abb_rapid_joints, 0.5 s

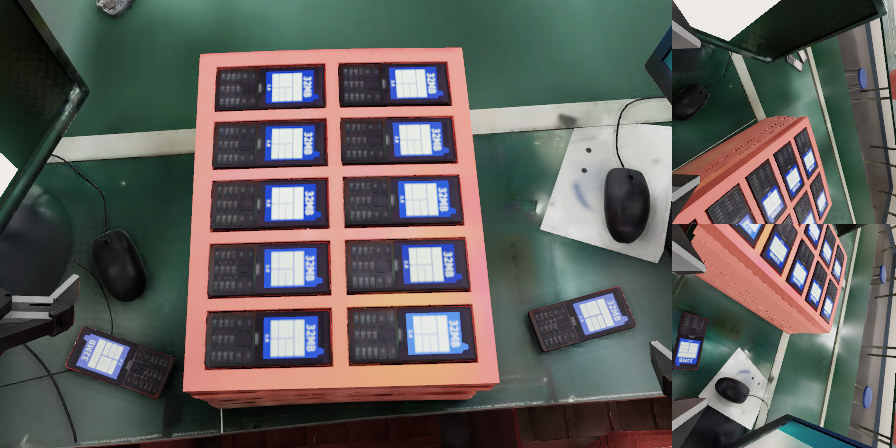R joints 53 -19 -41 -159 -24 56 31, 268 -320 279, 72 27 -64, 38 -93 3, 107. L joints 19 19 20 -150 -12 73 -54, 371 304 287, 71 -32 -63, -43 -90 -3, 107. Camera 159 27 914, 34 -2 -94, -7 -100 0
T_ROB_R: MoveAbsJ [52.8,-18.6,-40.8,-159.0,-24.1,55.8,31.3], vmax, fine, tool0;
T_ROB_R: g_MoveTo 106.6;
T_ROB_L: MoveAbsJ [19.3,19.1,19.7,-150.2,-12.0,73.2,-54.1], vmax, fine, tool0;
T_ROB_L: g_MoveTo 106.6;

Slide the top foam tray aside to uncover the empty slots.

T_ROB_R: MoveAbsJ [25.0,-62.5,-20.2,-146.3,-30.2,68.7,36.6], vmax, fine, tool0;
T_ROB_L: MoveAbsJ [-3.4,50.2,-7.0,-137.0,-8.4,72.1,-65.7], vmax, fine, tool0;
